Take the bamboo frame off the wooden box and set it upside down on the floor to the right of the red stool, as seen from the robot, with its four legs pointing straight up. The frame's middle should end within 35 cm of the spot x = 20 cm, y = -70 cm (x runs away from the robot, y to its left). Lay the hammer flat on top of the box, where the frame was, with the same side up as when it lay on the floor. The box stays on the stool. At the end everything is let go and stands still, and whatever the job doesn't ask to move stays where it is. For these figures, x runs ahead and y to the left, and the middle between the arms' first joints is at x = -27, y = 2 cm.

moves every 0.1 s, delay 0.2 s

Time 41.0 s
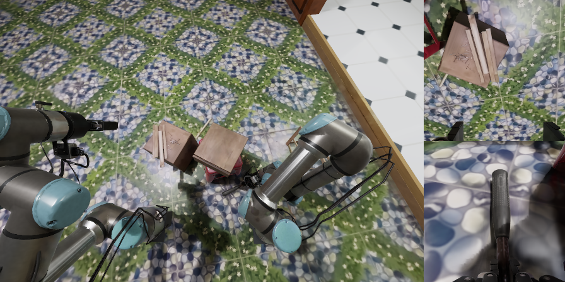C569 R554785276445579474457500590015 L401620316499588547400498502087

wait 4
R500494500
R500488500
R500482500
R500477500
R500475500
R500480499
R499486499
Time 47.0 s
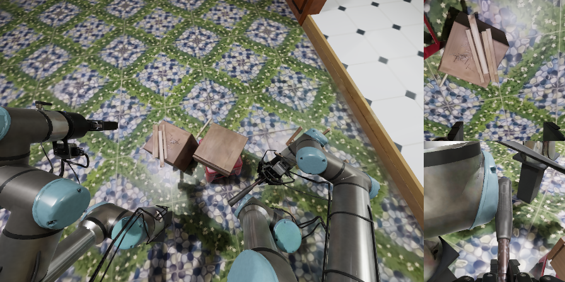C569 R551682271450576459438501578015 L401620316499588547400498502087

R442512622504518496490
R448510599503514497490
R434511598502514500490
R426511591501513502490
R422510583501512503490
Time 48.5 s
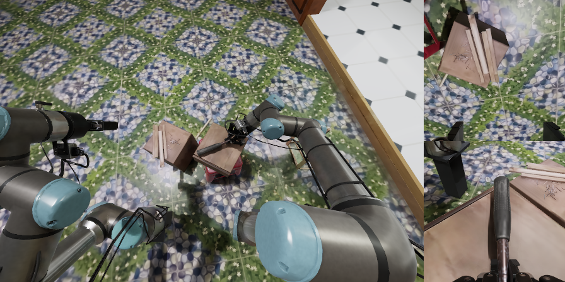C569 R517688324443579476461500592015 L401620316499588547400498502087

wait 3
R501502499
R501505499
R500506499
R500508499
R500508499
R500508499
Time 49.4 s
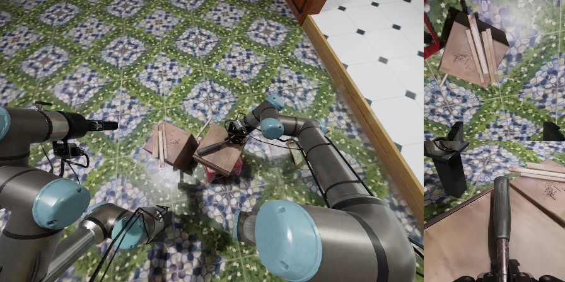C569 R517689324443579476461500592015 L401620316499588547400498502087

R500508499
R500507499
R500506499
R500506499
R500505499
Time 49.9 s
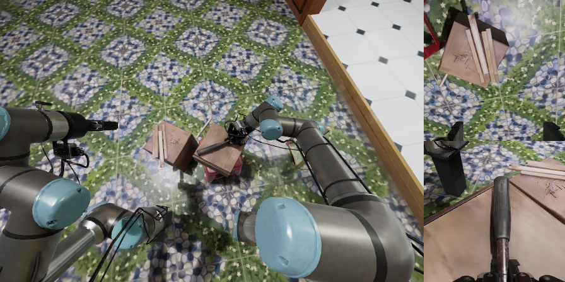C569 R517691324443579476461499592015 L401620316499588547400498502087

R500505499
R500505499
R500505499
R500506499
R500506499
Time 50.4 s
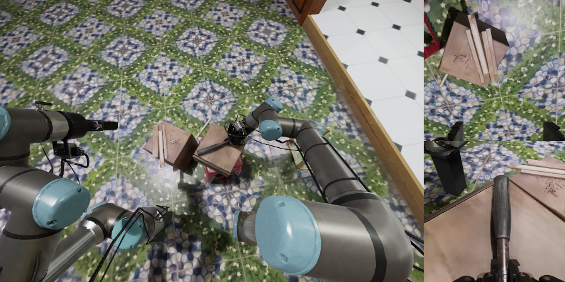C569 R517692324443579476461499592015 L401620316499588547400498502087

R500506499
R500505499
R500504499
R500503499
R500502499
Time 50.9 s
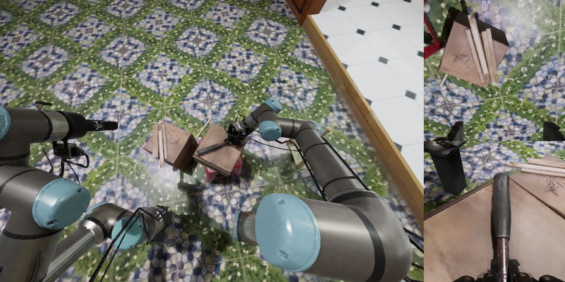C569 R517693324443579476461499592015 L401620316499588547400498502087

R500502499
hold
R500500499500500499535
R500499499500500499535
R500498499500500500535
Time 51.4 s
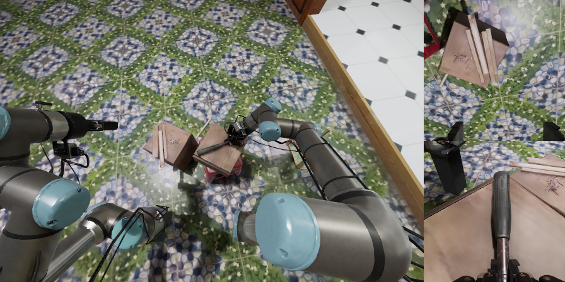C569 R517694324443579476461500592015 L401620316499588547400498502087

R500497499500500500535
R500496500500500500524
R500496500500500500509
R500491501
R500485501
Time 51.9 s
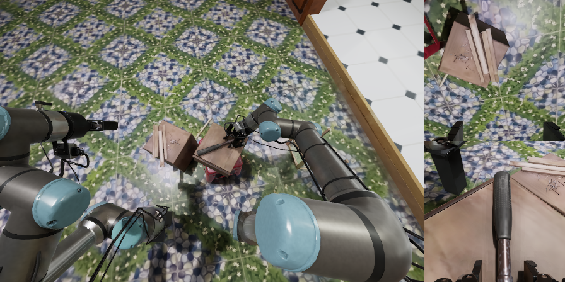C569 R517694324443579476461500592050 L401620316499588547400498502087

R500480501
R500477501
R500475501
R500474501
R500477501
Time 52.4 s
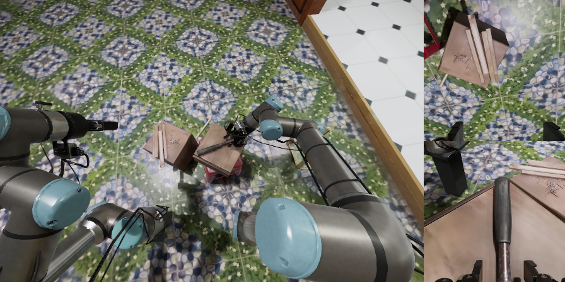C569 R517690324443579476461500592049 L401620316499588547400498502087

R500477501
R500476501
R500475501
R500474501
R500473501
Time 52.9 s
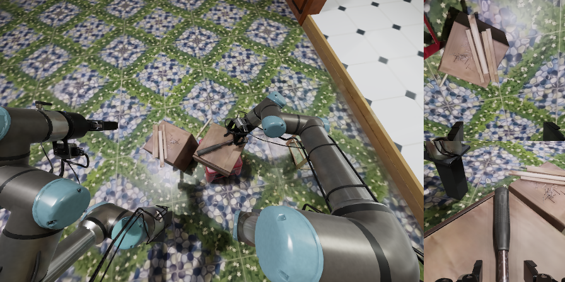C569 R517683324443579476461500592049 L401620316499588547400498502087

R500473501
R500477501
R500477501
R500476501
R500475501
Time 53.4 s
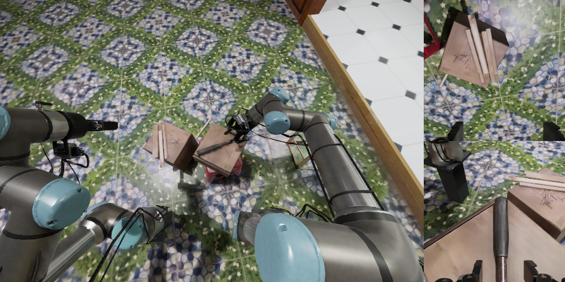C569 R517676324443579476461500592049 L401620316499588547400498502087

R500474501
R500473501
R500473501
R500477501
R500483501
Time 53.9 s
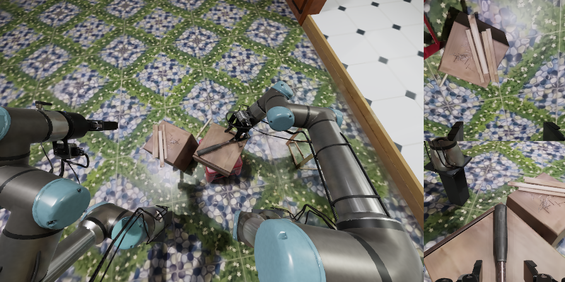C569 R517669324443579476461500592049 L401620316499588547400498502087

R500489501
R500493501
R500495501
R500497501
hold
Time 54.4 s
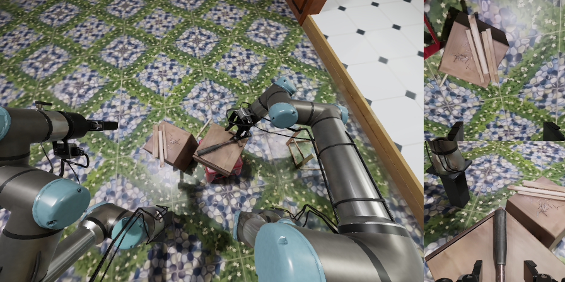C569 R517665324443579476461500592049 L401620316499588547400498502087

hold
hold
hold
hold
hold
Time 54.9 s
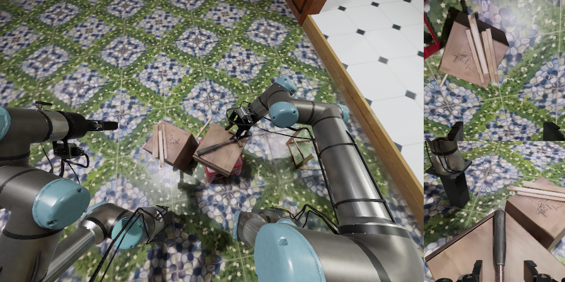C569 R517664324443579476461500592049 L401620316499588547400498502087

hold
hold
hold
hold
hold
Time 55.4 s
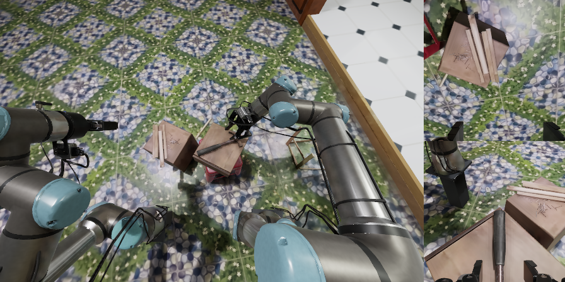C569 R517664324443579476461500592049 L401620316499588547400498502087

hold
hold
hold
hold
hold
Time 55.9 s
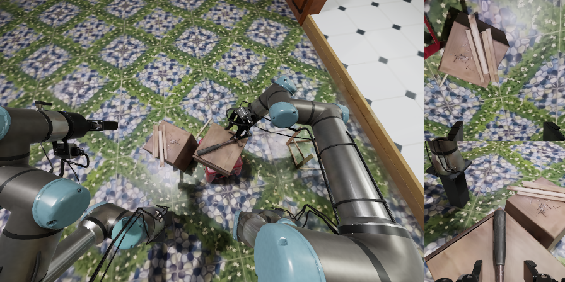C569 R517664324443579476461500592049 L401620316499588547400498502087

done
